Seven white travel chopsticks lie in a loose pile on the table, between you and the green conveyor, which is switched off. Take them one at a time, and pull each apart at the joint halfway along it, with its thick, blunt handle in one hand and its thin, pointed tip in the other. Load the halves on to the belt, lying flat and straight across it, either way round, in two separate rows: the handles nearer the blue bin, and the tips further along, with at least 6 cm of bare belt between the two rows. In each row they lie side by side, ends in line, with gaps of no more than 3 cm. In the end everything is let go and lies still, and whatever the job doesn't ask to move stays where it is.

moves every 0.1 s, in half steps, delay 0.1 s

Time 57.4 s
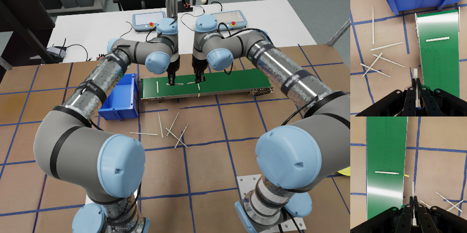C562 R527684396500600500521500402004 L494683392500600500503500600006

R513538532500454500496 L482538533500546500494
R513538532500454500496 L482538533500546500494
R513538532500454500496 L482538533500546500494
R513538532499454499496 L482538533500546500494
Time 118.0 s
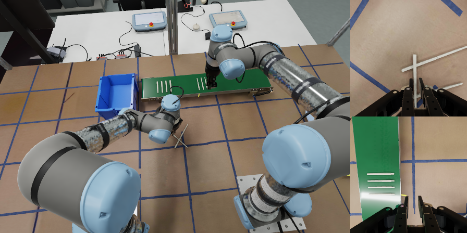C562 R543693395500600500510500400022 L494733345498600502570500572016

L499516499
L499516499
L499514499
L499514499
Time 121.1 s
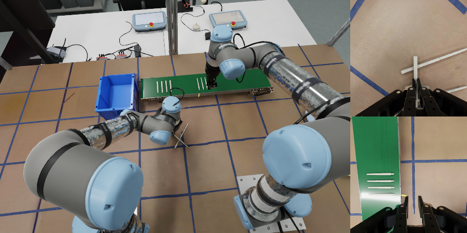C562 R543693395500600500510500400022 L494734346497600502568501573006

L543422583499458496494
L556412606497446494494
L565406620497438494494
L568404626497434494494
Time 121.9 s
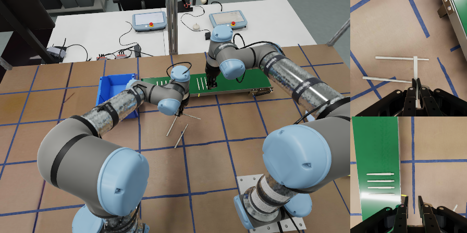C562 R543693395500600500510500400022 L506714370499600500532500595006

L571400634500430500494
L560412613500438500494
L550424595500448500494
L535432567500464500494
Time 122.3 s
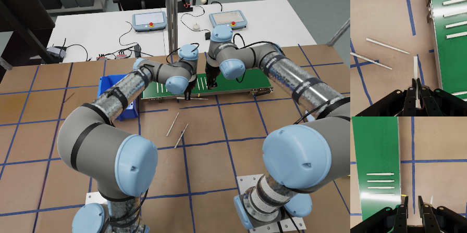C562 R543693395500600500510500400022 L515702387500600500501500600006

L522434543500476500494
L513448524500486500494
L507460513500494500494
L504474507
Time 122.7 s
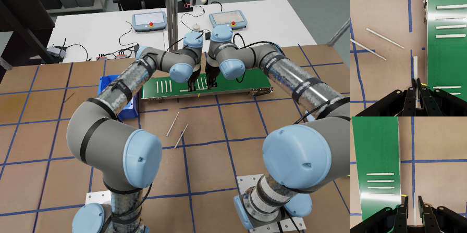C562 R543693395500600500510500400022 L518695392499600500491500600006

L501484504
L500492503
L499496501
hold
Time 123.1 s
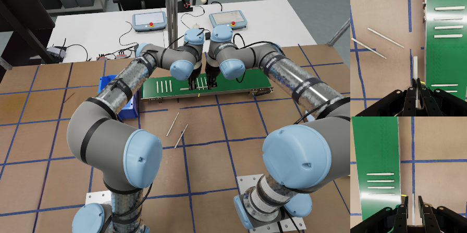C562 R543693395500600500510500400022 L518693392499600500491500600006

hold
hold
R500500500500500500478
R500500500500500500478
R500500500500500500478
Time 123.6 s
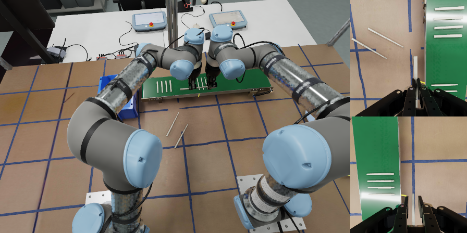C562 R543693395500600500510500400022 L518693392499600500491500600006

hold
R500500500500500500490
hold
L497500500
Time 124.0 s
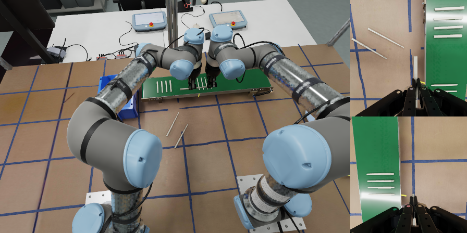C562 R543693395500600500510500400004 L518693392500600500491500600006

R503500500
R504500501 L494500500
R507500501 L493500499
R508500500 L493498499
R508500500 L491498497
R508500500 L493498499
R508498500 L493496499
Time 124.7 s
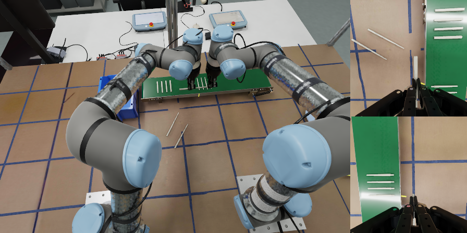C562 R544693395500600500510500400004 L517693392499600500491500600006

R510498501 L493498499
R510498501 L493496499
R510498501 L493498499
R507498501 L493498499
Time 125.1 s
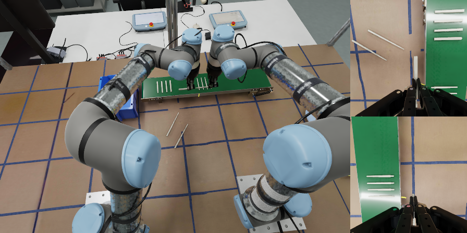C562 R545693395500600500510500400004 L516693392499600500491500600006

R504498501 L496498499
L499496499
hold
hold
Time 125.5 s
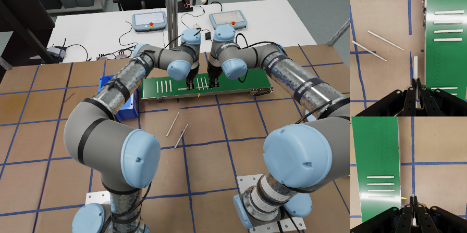C562 R545693395500600500510500400004 L515693392500600500491500600006

hold
hold
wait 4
R503506508500488500497 L494508506500512500494
R506512520500476500497 L490514513500524500494
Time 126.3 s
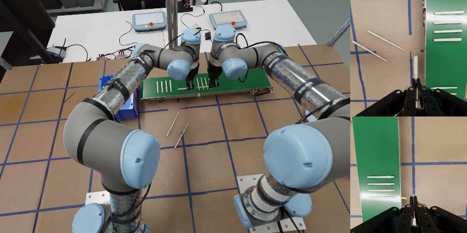C562 R545693395500600500510500401004 L515693392499600500491500600006

R509516525500468500497 L486518517500532500494
R509522534499460499497 L483524523500540500494
R511524538500456500497 L481526526500544500494
R511524538500456500497 L481526526500544500494
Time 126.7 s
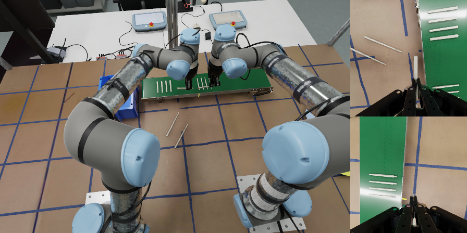C562 R546695398500600500522500402004 L514694393499600500503500600006

R512524539500454500497 L479526527500546500494
R512524539500452500497 L479526527499546499494
R512522539500454500497 L479526527499544499494
R512524539500454500497 L479526527500546500494
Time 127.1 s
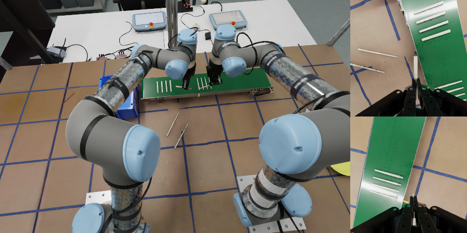C562 R548697402500600500540500408004 L512697396500600500522500597006

R512524542500452500497 L481528529500546500494
R512524539500454500497 L481526526500546500494
R512524539500454500497 L479526527500546500494
R512524539500452500497 L479528527500548500494
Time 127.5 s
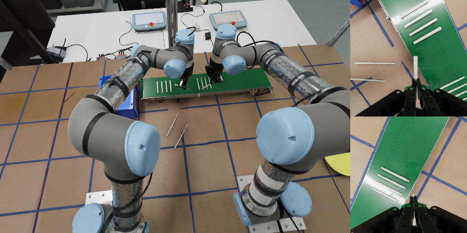C562 R549700407500600500557500418004 L510699399500600500541500591006

R512524539500454500497 L479526527500544500494
R511524541500454500497 L479528527500546500494
R512524542500452500497 L479528527500546500494
R512524539500454500497 L479526527500546500494
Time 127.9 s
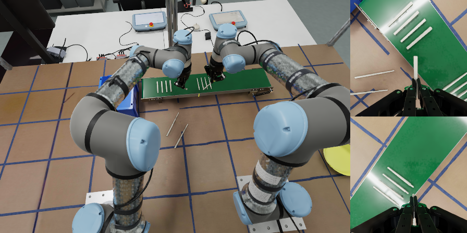C562 R551703412500600500573500432004 L507702402500600500559500580006

R512524539500454500497 L479526527500546500494
R512524539500454500497 L479526527500548500494
R512524539500456500497 L479526527500546500494
R512524539500454500497 L479528527500546500494
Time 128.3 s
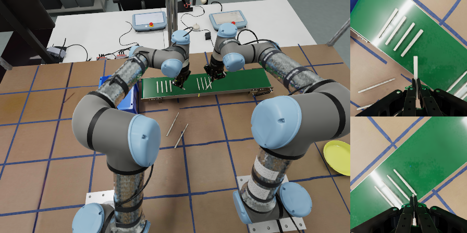C562 R552706416500600500585500447004 L505705405500600500574500567006

R512526542500452500497 L479528527500546500494
R512524539500454500497 L479528527500544500494
R512524539500454500497 L479528527500546500494
R512524539500454500497 L479526527500546500494
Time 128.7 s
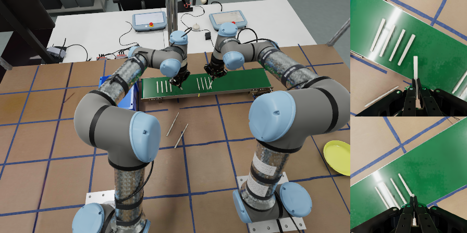C562 R553708420500600500593500463004 L503708407500600500584500554006

R511524538500456500497 L481526526500544500494
R508520530500466500497 L485520522500534500494
R509518528500468500497 L485520519500532500494
R508516527500470500497 L485520519500530500494
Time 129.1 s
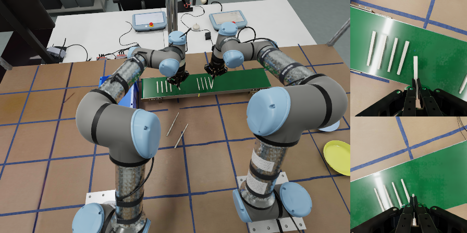C562 R555711424500600500598500480004 L501710410500600500593500538006

R508516527500470500497 L485520519500530500494
R509516525500470500497 L485518519500528500494
R507514521500474500497 L488516516500524500494
R506516520500476500497 L489516514500522500494
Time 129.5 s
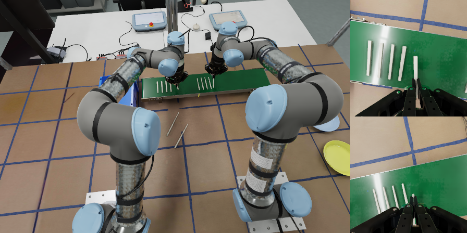C562 R556713428500600501600500493004 L500712412500600500597500525006

R506516517500480500497 L490516513500520500494
R505516515500482500497 L490518513500518500494
R505514515500484500497 L490518513500518500494
R503512514500484500497 L492516511500516500494
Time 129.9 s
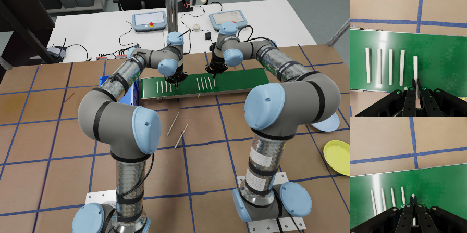C562 R556714430500600501600500502004 L499713413500600500599500516006

R503512514500486500497 L492516511500514500494
R503510511500488500497 L493512507500510500494
R503510508500492500497 L494512506500506500494
R502510507 L494512506
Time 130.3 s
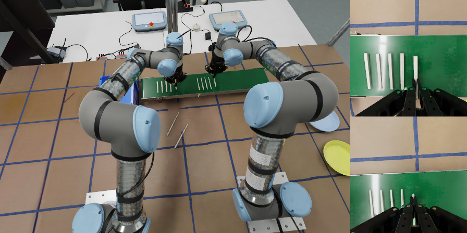C562 R557715431499600501600500507004 L498715414500600500599500511006

R501510504 L496514504
R500510503 L496514504
R500512503 L497516503
R500512503 L496516501
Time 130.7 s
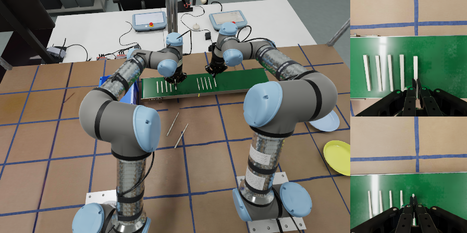C562 R557716431499600501600500508004 L498715415500600500599500510006

R500512500 L496516501
R500514500 L496516501500502500494
R500514500 L496516501
R500514500 L497514500
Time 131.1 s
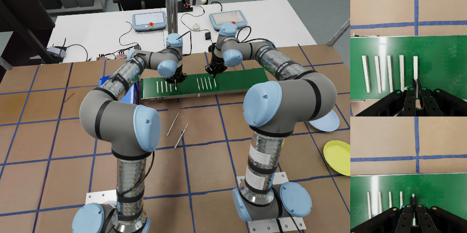C562 R557717432499600501600500508004 L498716415500600501600500510006

R500512500 L497514500
R500512500499498499497 L497514500
R500512500 L496516501
R500512500 L496514501
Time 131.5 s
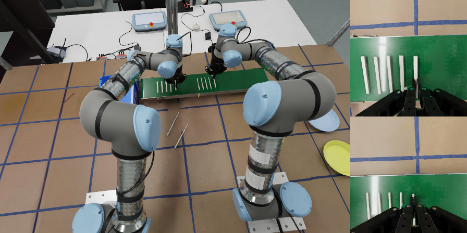C562 R557718432500600501600500509004 L498717415500600501600500509006

R500508500 L496512501
R500506500 L496510501
R500504500 L497508500
L499506501
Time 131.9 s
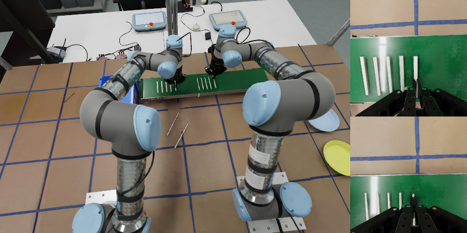C562 R557719431500600500600500509004 L498718415500600501600500509006

L499504501
hold
hold
hold
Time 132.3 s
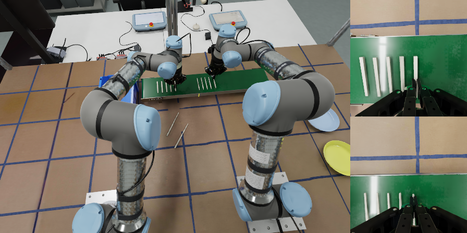C562 R557719431500600500600500509004 L498719415500600500600500509006

hold
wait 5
R500500500500500500514 L501500499500500500514
R500500500500500500511 L501500499500500500510
R500500500500500500511 L501500499500500500510
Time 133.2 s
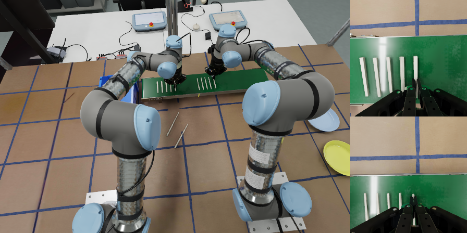C562 R557719431500600500600500509004 L498719415500600500600500509006

R500500500500500500511 L501500499500500500510
R499484499500502500500 L500484497500498500507
R500468497500504500500 L500468494
R497458483500520500500 L498460482500480500500
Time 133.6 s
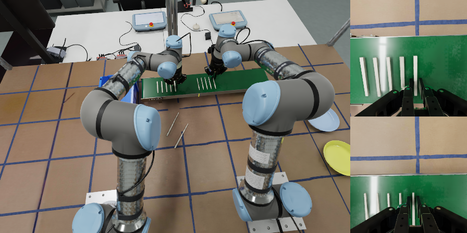C562 R557719431500600500600500509014 L498718415500600500600500510016

R492452470500536500500 L497454472500464500500
R491454458500552500500 L494454461500448500500
R489458448500562500500 L492460451500438500500
R489462445500566500500 L493462446500434500500
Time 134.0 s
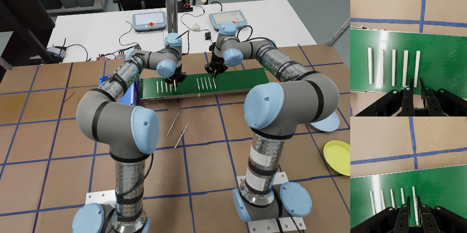C562 R556714429500600500600500497014 L497714412500600500598500522016

R489462442500568500500 L493464444500432500500
R489464442500570500500 L493464444500430500500
R487464441500570500500 L493464444500430500500
R487464441500570500500 L493464444500430500500
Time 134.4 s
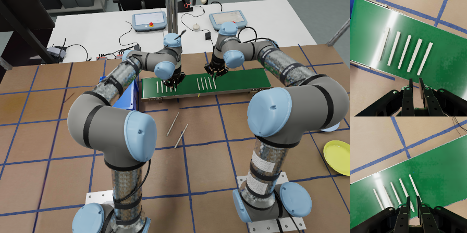C562 R555709422500600500595500469014 L496709405500600500588500548016

R487464441500570500500 L493464444500430500500
R489464439500572500500 L493464444500430500500
R489464439500572500500 L493464444500430500500
R489464439500572500500 L492464445500430500500
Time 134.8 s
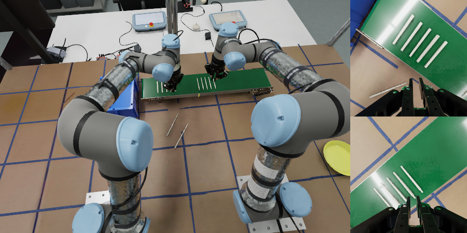C562 R553704415500600500580500440014 L495704398499600500567500574016

R489464439500570500500 L490464444500430500500
R489464439500570500500 L492464442501430499500
R489464439500570500500 L492464442501430499500
R489464439500570500500 L492464442501430499500
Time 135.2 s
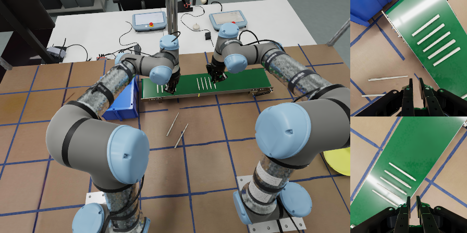C562 R552701409500600501562500421014 L494700392499600500546500589016

R487464441500570500500 L493464444500428500500
R487464441500570500500 L493464444500428500500
R487464441500572500500 L493464444500428500500
R490468446500564500500 L493468449500438500500
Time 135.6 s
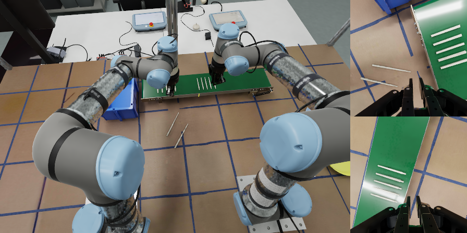C562 R550696402500600501536501407014 L493696385500600500518500598016

R492472453500554500500 L493474455500446500500
R494482466500538500500 L497482469500462500500
R497488477499524501500 L497488480500476500500
R500494486499514501500 L497494489500488500500
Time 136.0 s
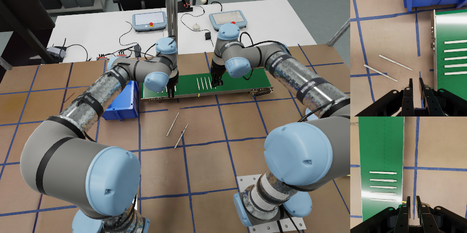C562 R549693397500600501514501401014 L493693380500600500495500600016

R500498492499506501500 L498498493
R500500494 L500498497
R501500496
hold
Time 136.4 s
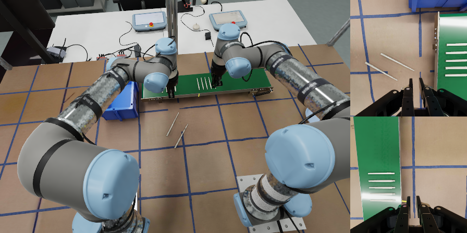C562 R549692396500600500510500400014 L492692379500600500491500600016

hold
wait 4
L499504499500498500500
L500516494500490500500
L498534487500478500500
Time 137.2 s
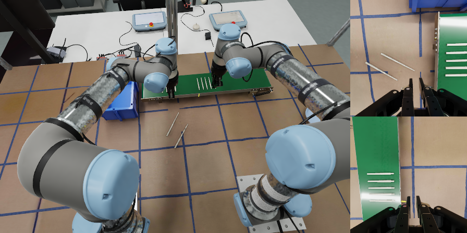C562 R549692395500600500510500400014 L492692379500600500491500600016

L498556476500462500500
L498578465500448500500
L496596452500436500500
L495610442499426501500
